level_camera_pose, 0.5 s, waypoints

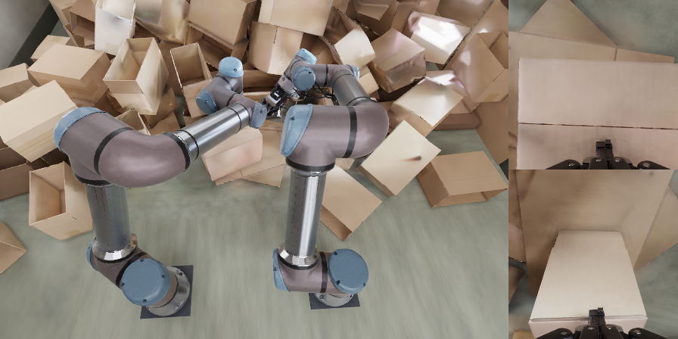R 18 869 766, -54 79 -29, 46 0 -89, 0. L -95 870 744, -4 100 7, -89 0 -46, 0. Camera 1119, -1 86 52, 100 1 0
R505717441446579471546500411000 L476717436496600507411500454000

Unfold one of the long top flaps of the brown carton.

R505720440445578471546500411000 L476718437496600507411500454000
